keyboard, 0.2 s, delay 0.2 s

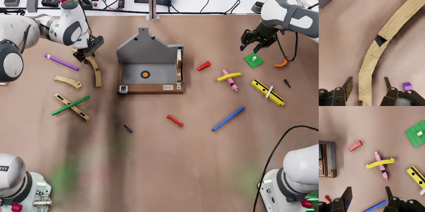R 393 887 722, -25 97 -1, 97 25 3, 61. L -356 1116 838, 0 100 -3, -60 -2 -80, 57. Camera 1147, 1 89 45, 100 -1 0

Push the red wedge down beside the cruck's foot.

R> x1 L> f4
